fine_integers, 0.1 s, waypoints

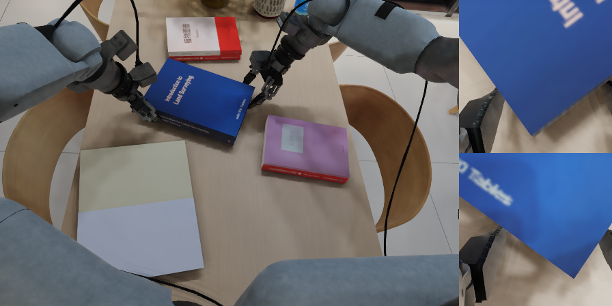R 611 46 23, -11 49 -86, 97 24 1, 66. L 559 295 22, 26 -34 -91, -82 -57 -3, 67. Camera 11 199 718, 52 -12 -85, -6 -99 10
61149,4612,2252,-16589,-21289,-4635,6638,55903,29477,2190,25655,-13577,5901,6672

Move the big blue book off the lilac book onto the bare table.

60698,5635,2755,-16150,-21178,-4778,6584,55347,28510,3186,24931,-13789,6178,6414
